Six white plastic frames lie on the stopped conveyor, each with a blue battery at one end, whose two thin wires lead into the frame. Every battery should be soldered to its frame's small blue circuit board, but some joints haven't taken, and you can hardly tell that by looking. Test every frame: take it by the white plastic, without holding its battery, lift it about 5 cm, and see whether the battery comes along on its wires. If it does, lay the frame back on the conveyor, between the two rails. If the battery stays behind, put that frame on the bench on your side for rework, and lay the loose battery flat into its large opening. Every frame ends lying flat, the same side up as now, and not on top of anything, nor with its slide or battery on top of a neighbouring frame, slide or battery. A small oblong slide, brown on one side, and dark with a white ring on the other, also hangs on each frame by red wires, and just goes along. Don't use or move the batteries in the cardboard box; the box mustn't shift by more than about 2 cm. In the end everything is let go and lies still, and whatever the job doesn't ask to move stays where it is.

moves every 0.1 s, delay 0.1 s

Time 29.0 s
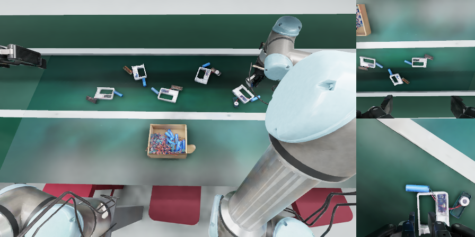C565 R581678377500600500417500444024 L405587330502588547400500504087

R493500512500496500500
R496500507
R498500504
R500500502
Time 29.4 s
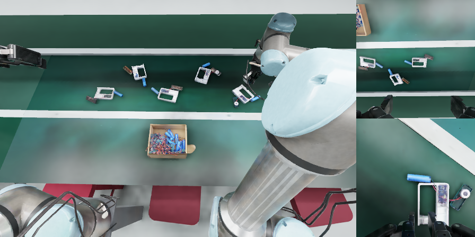C565 R579678379500600499419500442024 L405587330502588547400500504087

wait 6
R502505497
R504509494
R506521492
R507533490
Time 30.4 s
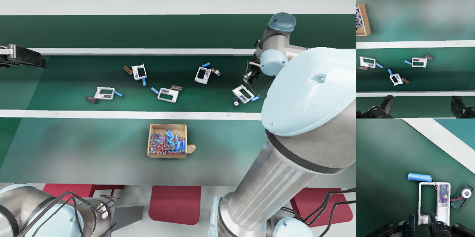C565 R579679379500600500419500441024 L405587330502588547400500504087

R506536492
R504535494
R502529496500501500496
R501524497
